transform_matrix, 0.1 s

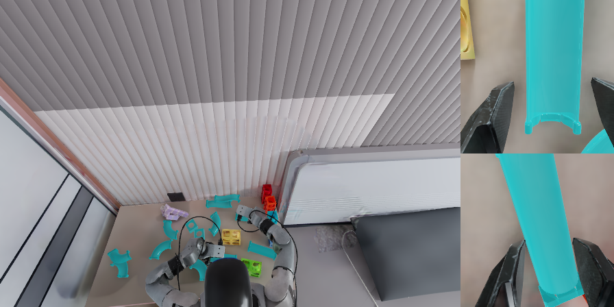R 388 -132 22, 32 11 -94, 85 -48 23, 37. L 215 68 22, -9 -39 -92, -98 22 0, 59. Camera -47 -11 1051, 66 -4 -75, -10 -99 -3
right matrix: 0.424 0.846 0.324 0.388 0.870 -0.479 0.113 -0.132 0.251 0.235 -0.939 0.022; gripper: 0.037
left matrix: -0.201 -0.975 -0.092 0.215 -0.893 0.221 -0.392 0.068 0.403 0.003 -0.915 0.022; gripper: 0.059

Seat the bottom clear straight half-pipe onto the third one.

right matrix: 0.433 0.842 0.323 0.380 0.862 -0.492 0.125 -0.125 0.264 0.224 -0.938 0.022; gripper: 0.031
left matrix: -0.200 -0.975 -0.093 0.216 -0.893 0.221 -0.392 0.068 0.403 0.005 -0.915 0.022; gripper: 0.060
